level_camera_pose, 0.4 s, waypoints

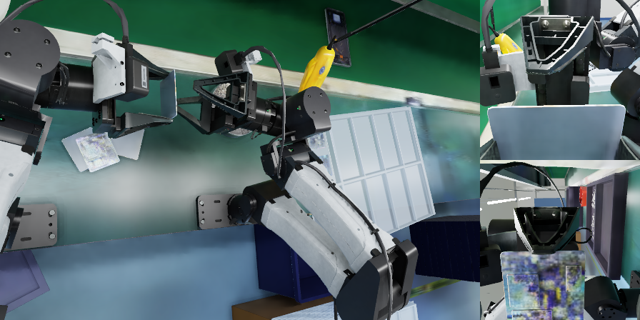R 214 489 193, -100 1 8, 1 100 0, 90. L 165 479 179, 100 0 8, 8 0 -100, 65. Camera 702, 52 84 18, 85 -53 0
R553622298400501508501600500090 L541620295600500508508500400065

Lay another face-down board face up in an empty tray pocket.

R550620296400499499499600502090 L541620295600500508508500400060
